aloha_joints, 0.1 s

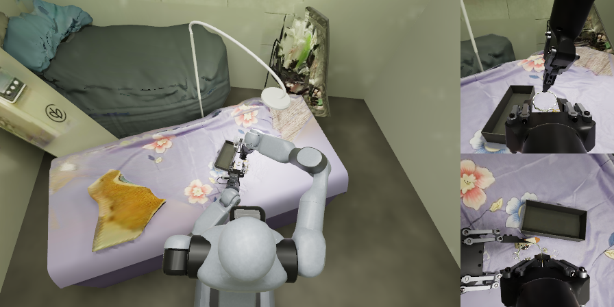R joints 36 78 -96 65 66 -36 -35, 620 -5 145, 20 20 -96, 97 -18 17, 2. L joints 53 -80 7 -96 -24 25 -33, 590 2 138, 91 -16 -38, -17 -98 0, 49. Camera -123 40 1439, 51 1 -86, 3 -100 1
[0.920, -1.392, 0.128, -1.672, -0.420, 0.443, -0.581, 0.55, 0.632, 1.363, -1.668, 1.138, 1.153, -0.634, -0.602, 0.03]

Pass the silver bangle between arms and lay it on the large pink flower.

[0.922, -1.391, 0.127, -1.671, -0.419, 0.437, -0.578, 0.52, 0.632, 1.363, -1.668, 1.138, 1.153, -0.634, -0.602, 0.30]
